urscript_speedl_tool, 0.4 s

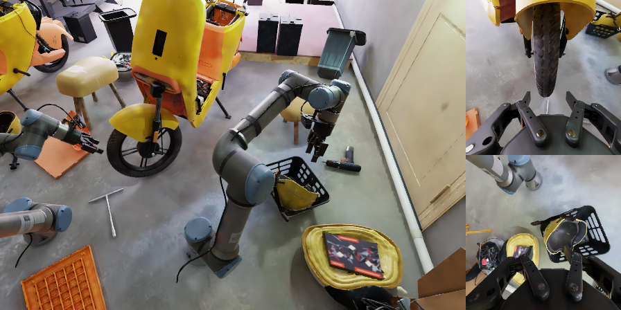R 331 822 742, -22 93 -31, -5 30 95, 70. L -645 908 880, 52 81 26, 56 -10 -82, 79. Camera 1210, 0 74 67, 100 0 0

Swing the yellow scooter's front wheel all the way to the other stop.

speedl(in_tool([0.000, 0.000, 0.000, 0.00, 0.00, 0.00]), a=5) # right
rq_move(51) # right
speedl(in_tool([-0.003, -0.002, 0.126, 0.00, 0.00, 0.00]), a=5) # left
rq_move(27) # left
